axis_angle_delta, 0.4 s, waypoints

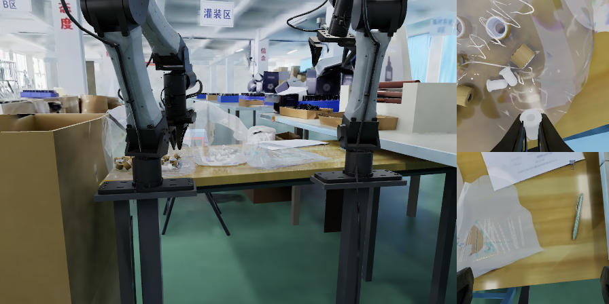R 275 -294 310, 48 0 -88, 2 -100 1, 98. L 189 186 74, 17 0 -99, -27 -96 -5, 13. Camera -692 178 220, 97 -15 -19, -15 -99 0

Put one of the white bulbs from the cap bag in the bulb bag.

right position: 0.0 0.0 0.0; gripper: 9.8
left position: 1.7 -5.1 1.4; rotation: 0.27 -0.18 -0.95 44.8; gripper: 0.9
